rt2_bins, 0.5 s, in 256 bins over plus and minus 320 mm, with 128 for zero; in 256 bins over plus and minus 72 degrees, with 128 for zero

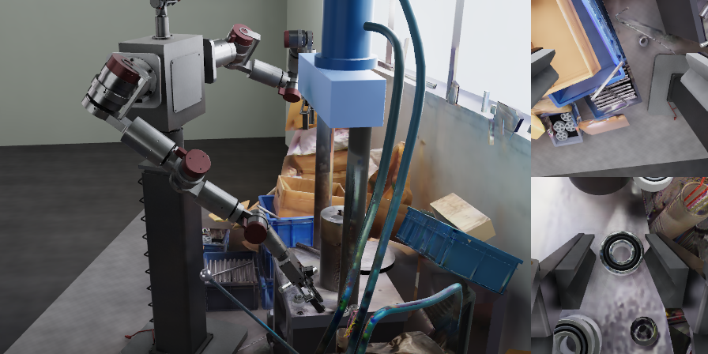R 552 -184 23, 53 19 -83, 32 -95 -1, 37. L 323 459 408, 2 -2 -100, 1 -100 2, 82. Camera 936 -1740 1029, -32 88 -34, 94 34 0

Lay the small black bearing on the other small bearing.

0 129 128 128 128 127 129 185 128 128 128 128 128 128 2
